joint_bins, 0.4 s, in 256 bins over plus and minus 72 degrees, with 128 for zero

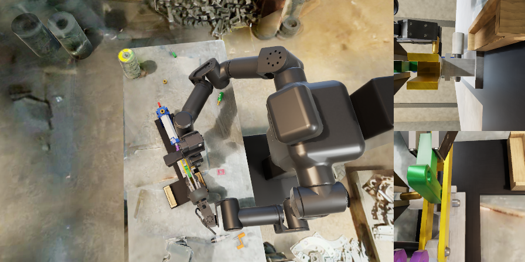R joints -48 -26 64 -94 -143 50 -80, 340 6 93, -8 24 -97, 28 -92 -25, 10. L joints 9 9 0 -110 176 -12 71, 376 65 127, 30 -93 -21, 95 31 -1, 14. Camera 364 209 1220, -4 -31 -95, -99 12 0

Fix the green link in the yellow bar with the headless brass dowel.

128 128 128 128 128 128 128 0 128 128 128 131 128 131 128 0
